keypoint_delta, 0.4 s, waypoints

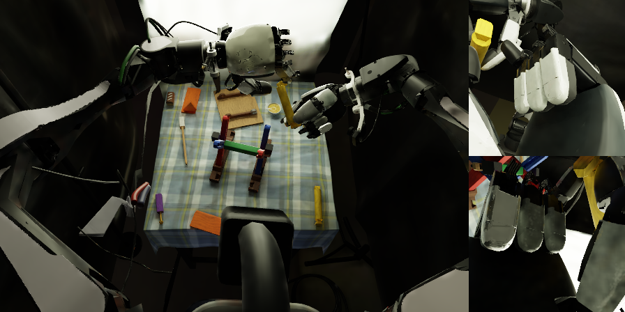R 128 513 387, -90 -40 -18, 43 -87 -25, 14, tips 45 92 66, 46 52 71, 24 75 6, 38 73 -9, 50 73 -26. L 93 469 447, 56 77 -29, 80 -60 -2, 26, tips 38 -98 72, 39 -46 74, 23 -73 11, 38 -73 -4, 48 -73 -18. Camera 755, 1 86 50, 100 -1 0

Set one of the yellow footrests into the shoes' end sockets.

R500500500506487497494512504t500500500i500500500 L510524488510488494504499496t500500500i500500500m500500500
